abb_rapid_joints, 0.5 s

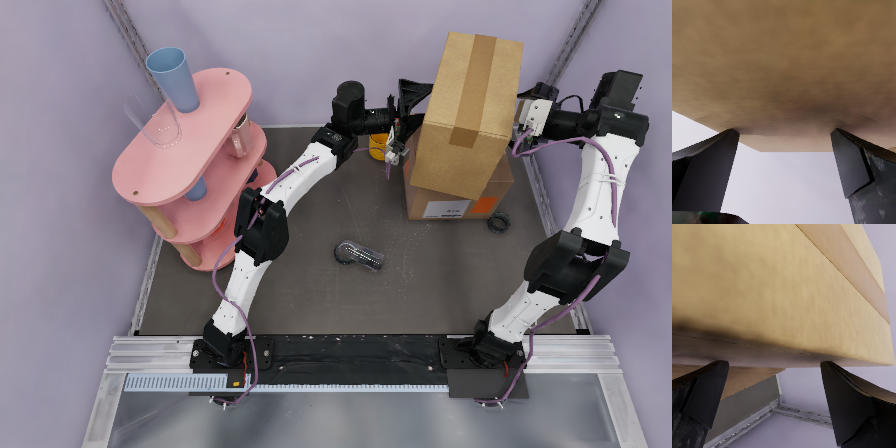R joints -23 99 113 -65 -65 -100, 428 -341 354, 60 73 -34, 66 -20 73, 85. L joints -35 136 129 11 53 91, 485 -168 342, 3 -100 4, 6 -4 -100, 85. Camera -163 15 951, 49 3 -87, 0 -100 -3
T_ROB_R: MoveAbsJ [-23.3,99.5,112.6,-64.6,-65.1,-100.1], vmax, fine, tool0;
T_ROB_R: g_MoveTo 84.8;
T_ROB_L: MoveAbsJ [-35.3,135.7,128.6,10.9,53.3,90.8], vmax, fine, tool0;
T_ROB_L: g_MoveTo 84.8;

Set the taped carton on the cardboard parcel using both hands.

T_ROB_R: MoveAbsJ [-27.4,104.3,122.6,-78.0,-64.3,-106.5], vmax, fine, tool0;
T_ROB_L: MoveAbsJ [-32.5,131.2,124.6,4.1,52.2,89.8], vmax, fine, tool0;
